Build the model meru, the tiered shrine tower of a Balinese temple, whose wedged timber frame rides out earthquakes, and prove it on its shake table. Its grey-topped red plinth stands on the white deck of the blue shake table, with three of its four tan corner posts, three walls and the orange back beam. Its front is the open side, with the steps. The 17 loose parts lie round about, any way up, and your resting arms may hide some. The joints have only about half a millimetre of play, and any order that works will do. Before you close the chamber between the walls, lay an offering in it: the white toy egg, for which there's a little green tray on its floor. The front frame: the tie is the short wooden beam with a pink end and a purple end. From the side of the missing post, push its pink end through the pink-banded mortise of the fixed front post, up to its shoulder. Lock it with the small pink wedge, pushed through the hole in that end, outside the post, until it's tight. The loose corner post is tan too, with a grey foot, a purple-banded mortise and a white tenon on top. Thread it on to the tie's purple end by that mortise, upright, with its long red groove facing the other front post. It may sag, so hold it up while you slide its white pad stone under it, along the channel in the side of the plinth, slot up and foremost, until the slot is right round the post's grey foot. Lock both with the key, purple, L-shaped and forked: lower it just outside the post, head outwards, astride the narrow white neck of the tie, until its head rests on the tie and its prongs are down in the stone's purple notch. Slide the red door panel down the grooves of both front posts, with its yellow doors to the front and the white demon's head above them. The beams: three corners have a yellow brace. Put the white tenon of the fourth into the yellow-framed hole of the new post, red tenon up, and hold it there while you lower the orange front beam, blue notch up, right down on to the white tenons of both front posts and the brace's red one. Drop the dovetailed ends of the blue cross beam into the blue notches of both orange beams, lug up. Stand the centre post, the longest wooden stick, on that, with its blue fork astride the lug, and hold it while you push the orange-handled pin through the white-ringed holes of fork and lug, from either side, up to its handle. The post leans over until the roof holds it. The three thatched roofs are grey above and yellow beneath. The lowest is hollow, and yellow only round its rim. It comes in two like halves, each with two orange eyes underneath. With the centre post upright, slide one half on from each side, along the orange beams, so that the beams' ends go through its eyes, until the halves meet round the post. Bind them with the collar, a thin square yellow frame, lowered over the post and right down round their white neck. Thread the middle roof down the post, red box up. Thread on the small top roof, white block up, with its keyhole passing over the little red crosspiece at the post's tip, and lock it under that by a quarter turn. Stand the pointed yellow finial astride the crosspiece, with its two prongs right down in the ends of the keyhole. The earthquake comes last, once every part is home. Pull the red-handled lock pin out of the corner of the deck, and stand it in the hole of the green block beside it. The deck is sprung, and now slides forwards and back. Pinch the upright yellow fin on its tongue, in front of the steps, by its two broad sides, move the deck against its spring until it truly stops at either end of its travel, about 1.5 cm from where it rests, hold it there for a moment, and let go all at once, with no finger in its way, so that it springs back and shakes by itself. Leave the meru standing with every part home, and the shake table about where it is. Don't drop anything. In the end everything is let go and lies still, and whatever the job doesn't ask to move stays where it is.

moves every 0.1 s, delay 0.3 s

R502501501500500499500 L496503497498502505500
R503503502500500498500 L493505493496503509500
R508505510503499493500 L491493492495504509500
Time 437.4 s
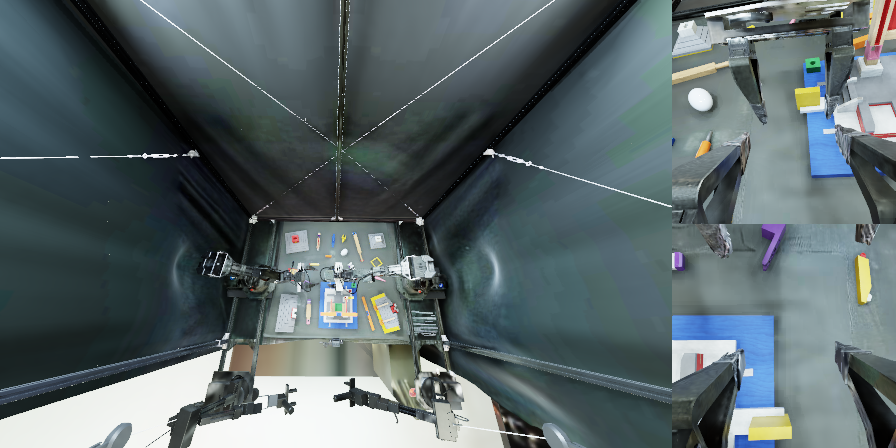C565 R490789298436577505499493600065 L479777298591540508503512401064

R513507517505498488500 L493478491495505507500
R515503526507496485500 L492468493496505504500
R515498534508494483500 L491462495497505503500
R514496539508492482500 L487461498499504503500
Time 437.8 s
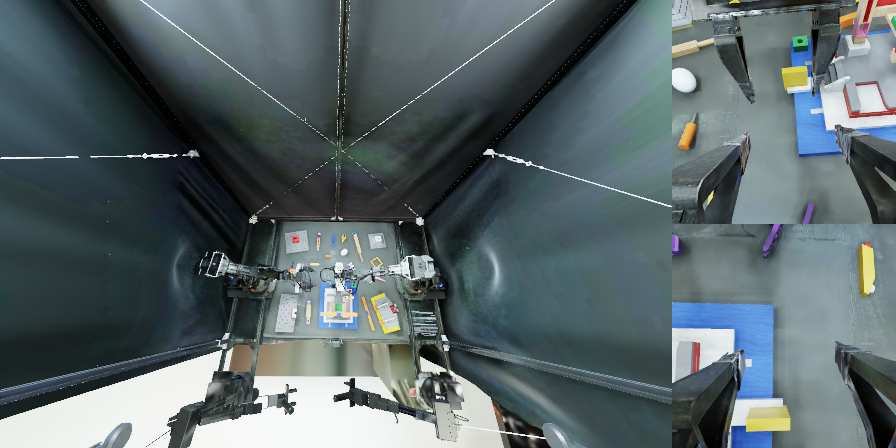C565 R494792299443582505495490599065 L475778295586552501498506400064

R514497539508490482500 L483462500500503503500
R516499541508487480500 L480459501501503502500
R520503544508486478500 L480455501501502501500
R524502547507484476500 L480447500
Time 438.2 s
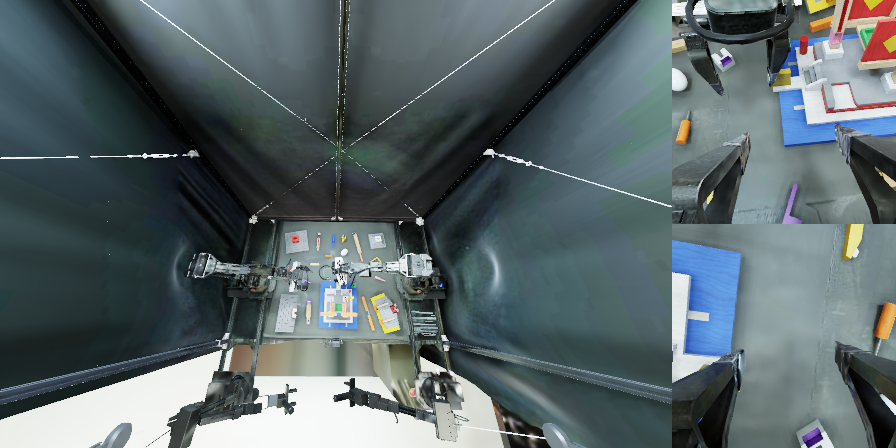C565 R500793310462592509479482596065 L469767293582556494493501400064

R527501549505482474500 L479442499500501497500
R527497548503482475500 L475438500500501496500
R526496547501483477500 L472436500500500495500
R517495539500486483500 L466438503500498495500
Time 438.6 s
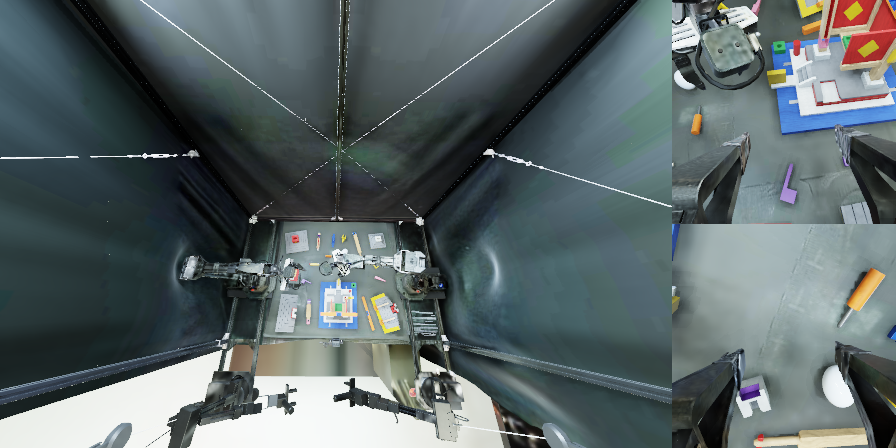C565 R508796324489599511451485586065 L461752293581558493491501400064

R510495533500489488500 L462440504500497495500
R503495521501494494500 L457443505499497494500
R500494512 L454446506499497493500
R498494506 L456448507499496491500
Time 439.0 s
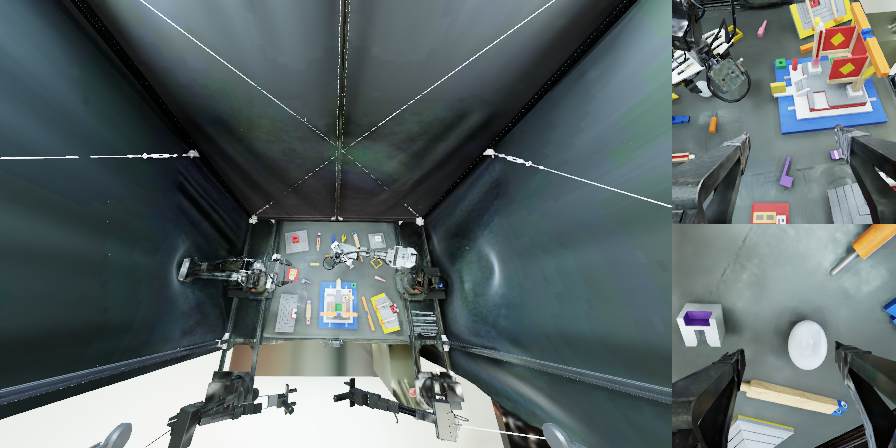C565 R515797337511599512432499573065 L449732294584553495494500400064

R498494505 L460451507499496490500
R498494505 L476468505500497493500
R499495504 L490483501500500496500
R499496504 L499492501
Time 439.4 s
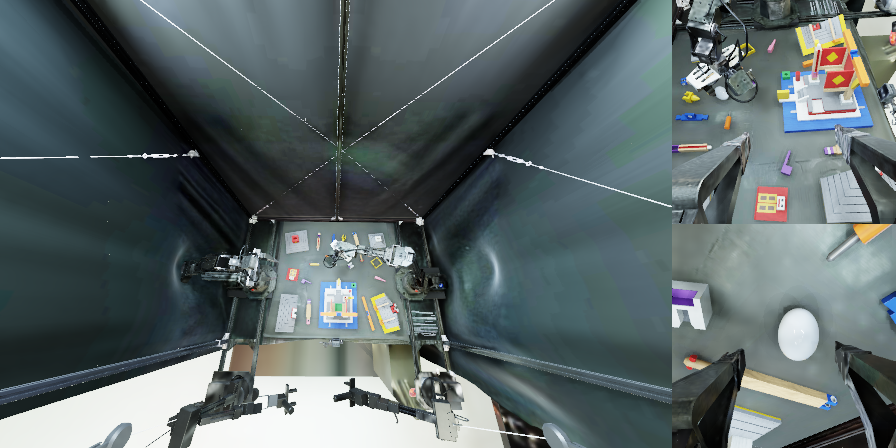C565 R515796339513598512431500572065 L433714296589545498499498400064

R500498502 L501494500
R500499502 L501495499
L501495500
L501497500
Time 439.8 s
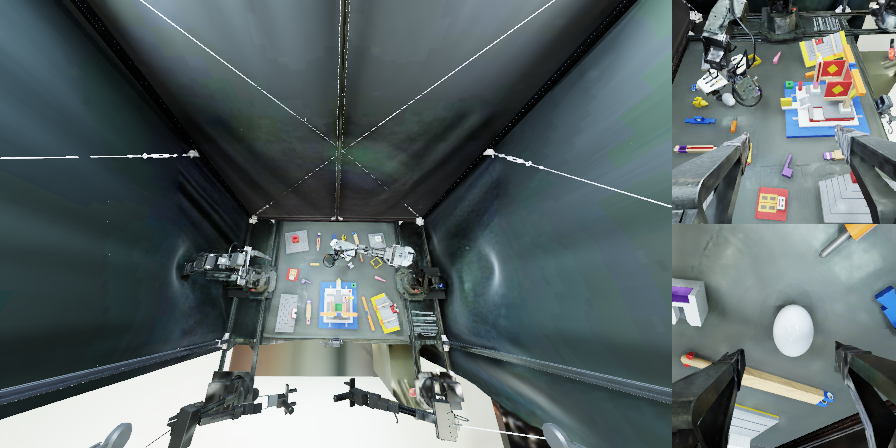C565 R515796340512598513431499572065 L430711296591542498499498400064

hold
L502500500
L502501500
L502501500
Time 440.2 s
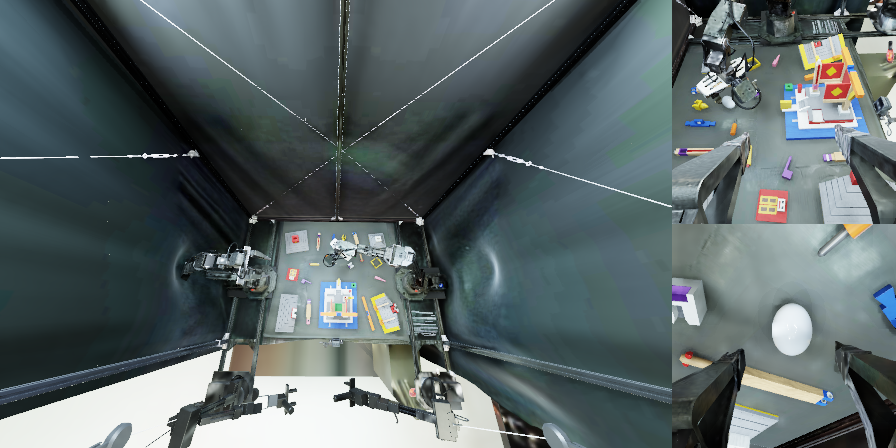C565 R515795340512598513431499572065 L430710296591541498499498400064

hold
hold
hold
hold
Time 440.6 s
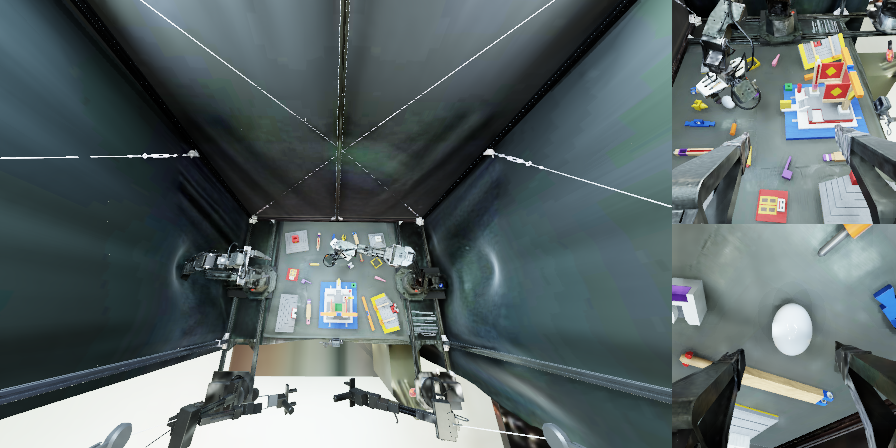C565 R515795340512598513431499572065 L431710296591542498499498400064

R499503501
R498507503500500502500
R500514504
R502517504
R505517502
R506518500500500497500
R506517500500500497500
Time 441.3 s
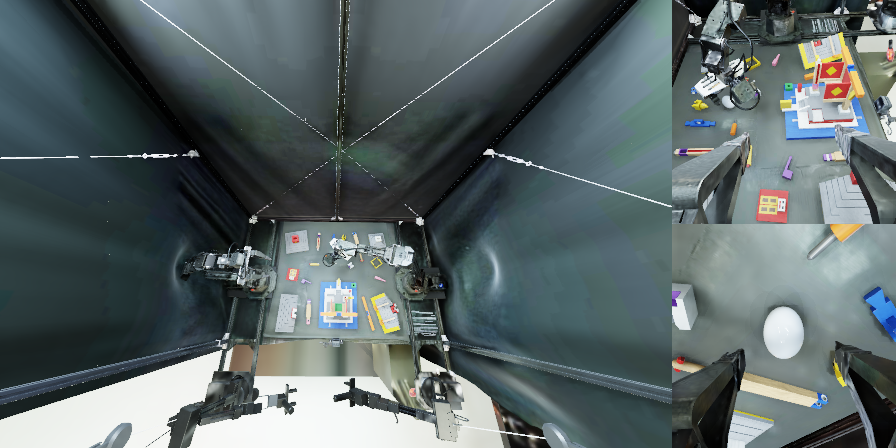C565 R514797341509599513431496572065 L431710296591542498499498400064

R506516499
R506515499
R507515499499500497500
R508515499499501497500
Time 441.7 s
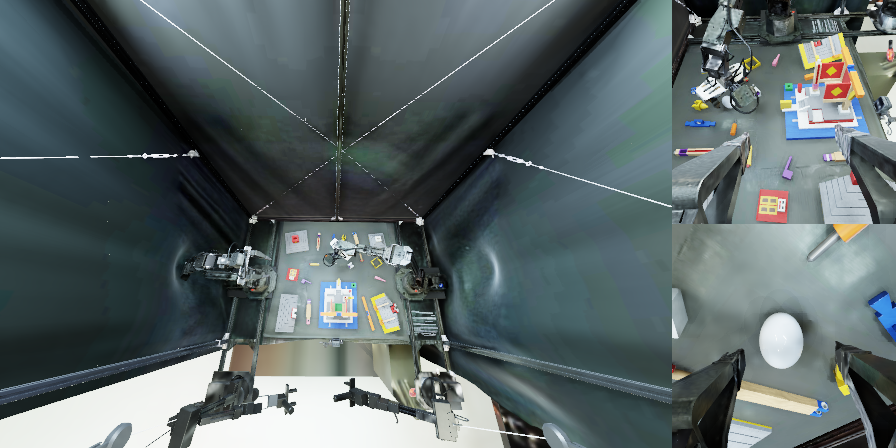C565 R514800342510599514431497572065 L431710296591542498499498400064

R508512498499501497500
R507509499
R506508499
R506507498
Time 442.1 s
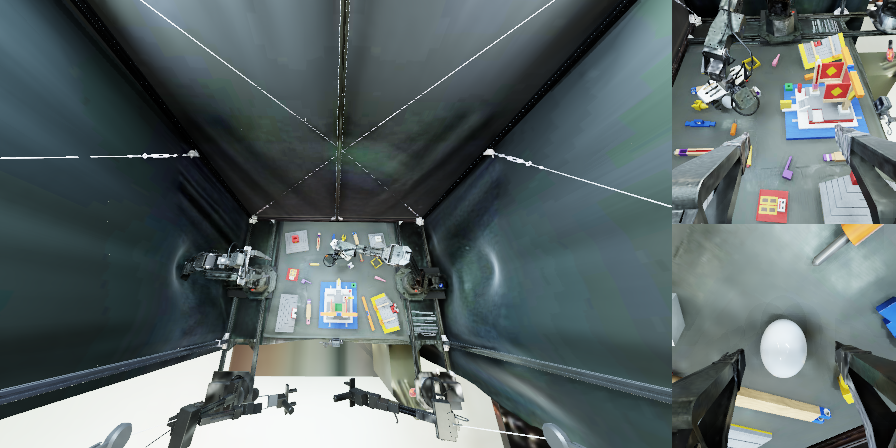C565 R515803342511598514430498572065 L431710296591542498499498400064

R506507498
R506507498
R504505499
R503504500500501499463
R501501500500500500463
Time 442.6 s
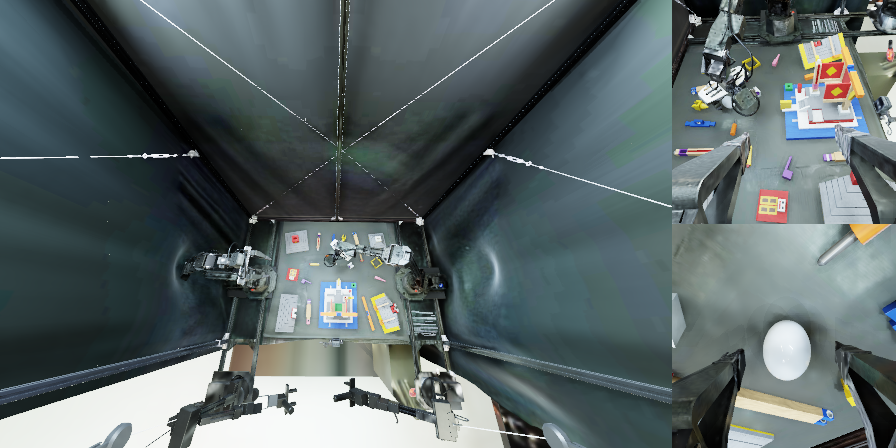C565 R516804342512598513431499572065 L431710296591542498499498400064

R501501500500500500476
R500500500500500500494
R500500500500500500495
R500500500500500500495
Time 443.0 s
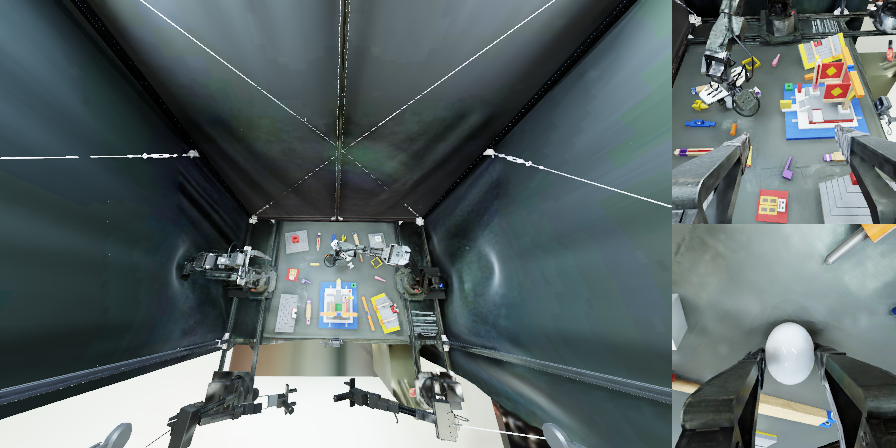C565 R516805342513598513431499572034 L431710296591542498499498400064

R500500500500500500505
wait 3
R502492498499500498500
R505484497499500497500
R498473487498504500500
R487463479497508504500
R475457462494513508500
R467456447492516510500
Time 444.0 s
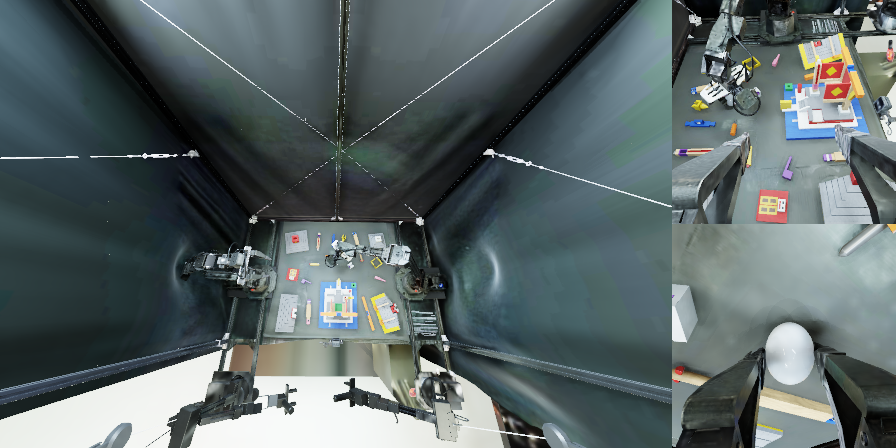C565 R519803340518598511433504574034 L431710296591542498499498400064

R466458436489517509500
R468457433487517509500
R472455432486515508500
R475453432486515506500
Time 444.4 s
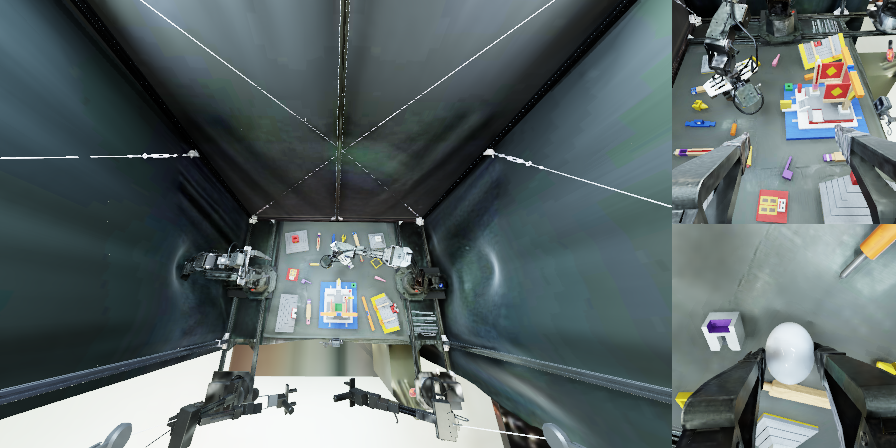C565 R512793326514599499450508586034 L431710296591542498499498400064

R482452429486514503500
R488452427486514500500
R494455427488514496500
R498456429489513494500
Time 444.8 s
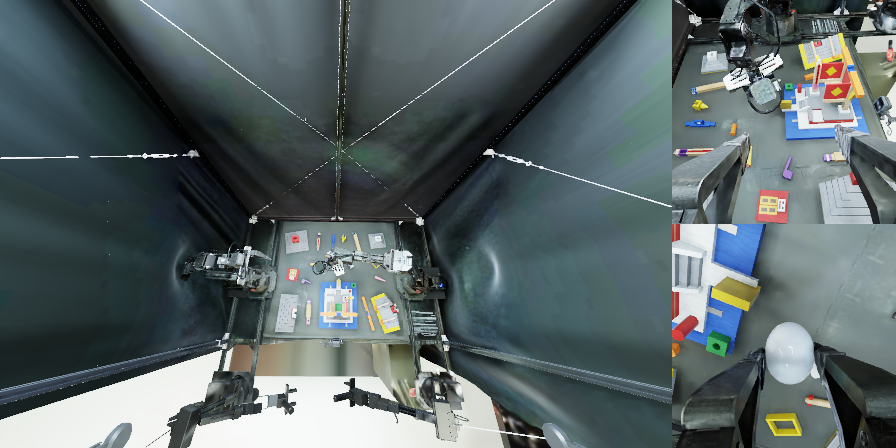C565 R505782304510598480471522593034 L431710296591542498499498400064

R501461435490511494500
R503466442491509494500
R501472456493506496500
R500477466494504498500
